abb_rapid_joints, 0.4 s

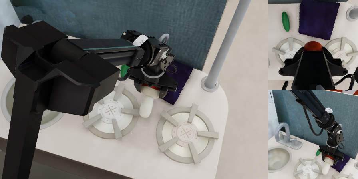R joints -22 32 16 3 37 -20, 326 -128 80, 6 0 -100, -8 -100 0, 41. Camera 12 -168 721, 42 10 -90, 24 -97 0
MoveAbsJ [-22.1,31.5,16.3,3.1,37.3,-19.9], vmax, fine, tool0;
g_MoveTo 41.0;

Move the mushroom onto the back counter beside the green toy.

MoveAbsJ [-11.5,33.0,11.1,1.0,40.3,-9.2], vmax, fine, tool0;
g_MoveTo 0.0;
